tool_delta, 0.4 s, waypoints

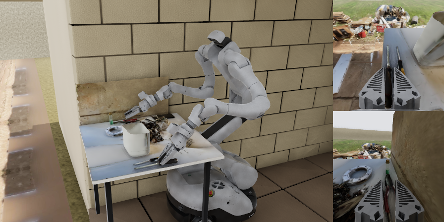R -290 768 2011, -86 48 -18, -23 -5 97, 46. L -26 799 1403, -63 75 -22, -33 0 95, 33. Camera 827, 0 34 94, 100 0 0

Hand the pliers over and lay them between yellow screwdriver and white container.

R497498542500492499501 L529515447496508496508
